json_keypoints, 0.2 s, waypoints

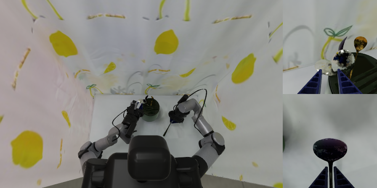R 347 -248 91, -10 21 -97, -52 -85 -13, 11. L 445 8 262, 86 -35 -37, -34 -94 10, 26. Camera 54 6 1299, 41 -1 -91, -1 -100 1
{"right": {"points": [359.0, -273.5, 208.1, 355.3, -235.2, 93.3, 339.2, -261.5, 89.3]}, "left": {"points": [342.1, 49.7, 307.0, 437.4, -13.8, 264.5, 452.8, 29.3, 259.7]}}

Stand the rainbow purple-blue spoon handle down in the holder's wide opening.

{"right": {"points": [365.3, -268.1, 236.3, 365.5, -227.1, 123.0, 356.3, -244.3, 118.6]}, "left": {"points": [348.0, 51.7, 322.6, 445.4, -5.3, 276.0, 458.0, 38.6, 271.2]}}
